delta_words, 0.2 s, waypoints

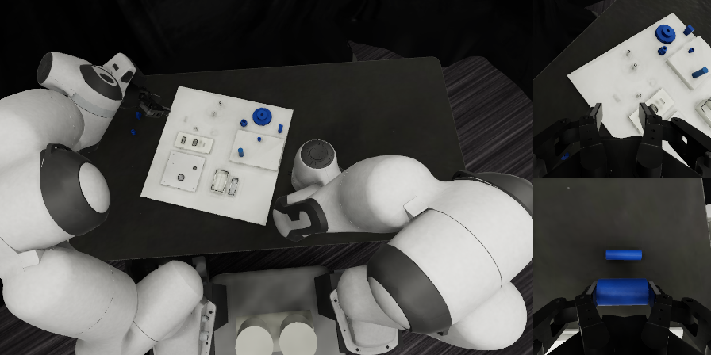R 97 1045 271, 0 100 -1, -24 -1 -97, 57. L -310 954 516, 48 85 19, 61 -17 -78, 46. Camera 1091, -1 95 30, 100 1 0

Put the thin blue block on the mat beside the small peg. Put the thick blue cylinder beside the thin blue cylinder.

R right 5 down 17 near 1 ccw 1 close 40 L down 1 away 2 tipaway 0 open 1
